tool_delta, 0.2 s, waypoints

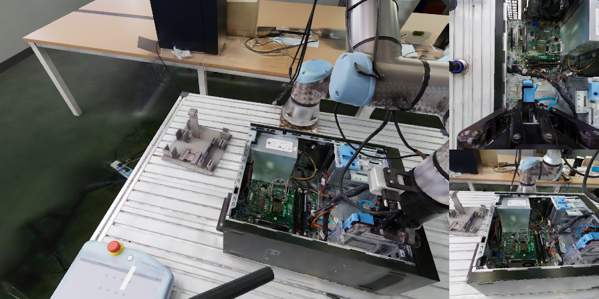R 324 469 205, -1 100 7, 25 -7 97, 27. Camera 674, 0 75 66, 100 0 0

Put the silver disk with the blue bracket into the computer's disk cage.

R500500500500500500513
